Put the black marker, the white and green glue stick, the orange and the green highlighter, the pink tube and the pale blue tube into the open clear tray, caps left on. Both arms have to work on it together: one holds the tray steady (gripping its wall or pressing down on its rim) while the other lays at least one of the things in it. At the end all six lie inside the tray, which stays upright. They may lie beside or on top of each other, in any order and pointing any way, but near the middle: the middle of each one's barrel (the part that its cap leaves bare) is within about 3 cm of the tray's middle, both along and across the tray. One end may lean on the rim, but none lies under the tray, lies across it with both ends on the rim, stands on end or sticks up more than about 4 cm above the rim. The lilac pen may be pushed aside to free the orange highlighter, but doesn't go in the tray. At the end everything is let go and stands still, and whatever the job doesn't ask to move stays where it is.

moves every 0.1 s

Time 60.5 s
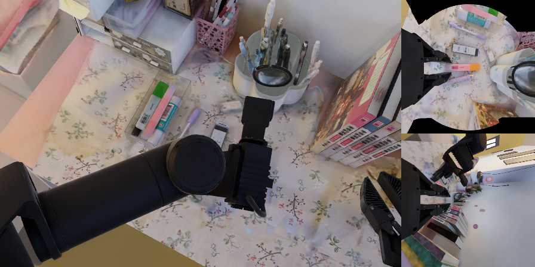C568 R565656293469524592595498533021e639599185 L521709309505597525598500480032e446624258

L503498520
L503499518
L501499512501499500484
L500499505501499500484
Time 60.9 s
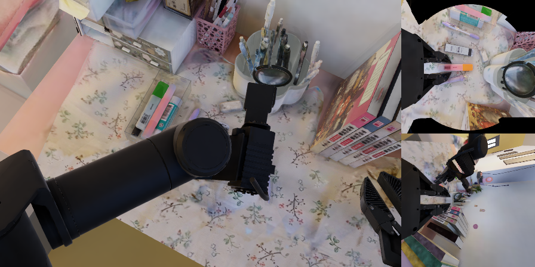C568 R565656293469524592595498533021e639599185 L522708314505597525598500481025e450622261

L499499502500500500488
L499500501500500500495
L499500501500500500495
L499500502500500500495
L499491502500500500505
